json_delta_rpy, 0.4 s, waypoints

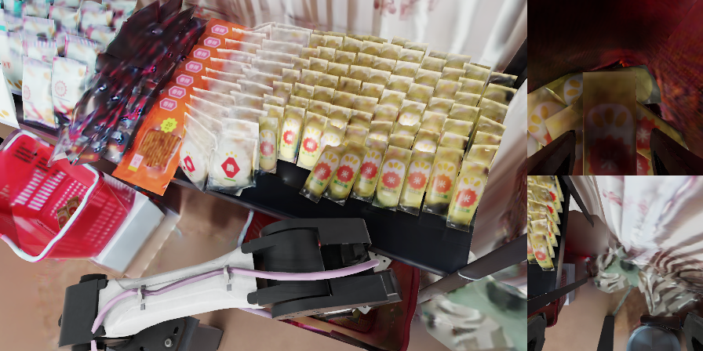R 270 -350 774, 45 1 -89, 1 -100 -1, 90. L 227 -39 193, 42 -20 -88, -42 -91 0, 49. Camera 62 17 1022, 39 27 -88, 30 -94 -15

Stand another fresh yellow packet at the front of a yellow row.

{"right": {"position": {"x": -0.1, "y": 0.2, "z": 0.1}}, "left": {"position": {"x": 11.0, "y": -1.5, "z": -13.7}, "rotation": {"roll": 0.5, "pitch": -0.4, "yaw": -0.4}, "grip": 0.56}}
